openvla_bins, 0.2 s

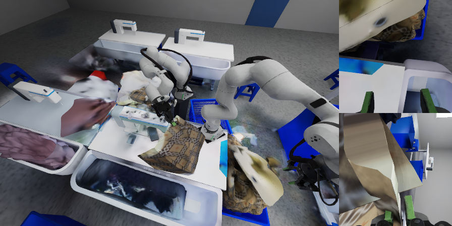R 29 79 855, 55 80 -22, 17 -37 -91, 16. L 581 307 603, -1 59 80, -9 80 -59, 55. Camera 1078, 0 -60 -80

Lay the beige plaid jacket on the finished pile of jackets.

125 127 131 126 128 127 0 128 128 128 128 128 128 154
